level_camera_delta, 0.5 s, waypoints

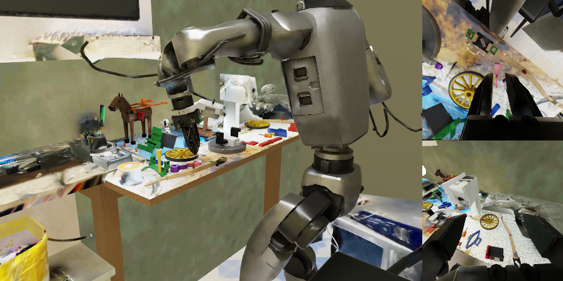R 293 99 1115, -91 25 33, 35 3 94, 82. L -38 254 775, 24 97 -3, -11 0 -99, 18. Camera 302, 0 29 96, 100 0 0

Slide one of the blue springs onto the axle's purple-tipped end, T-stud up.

R500500500 L482496644493471558525
